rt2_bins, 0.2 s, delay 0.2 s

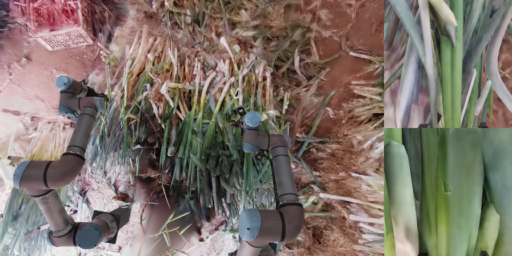R 705 -225 492, 8 3 -100, -2 100 3, 49. L 726 617 463, 4 -33 -94, -10 94 -33, 47. Camera 405 5 1937, 16 3 -99, 17 -99 0

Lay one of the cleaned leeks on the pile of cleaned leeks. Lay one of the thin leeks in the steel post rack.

0 128 128 128 128 129 127 231 128 128 128 128 128 128 238
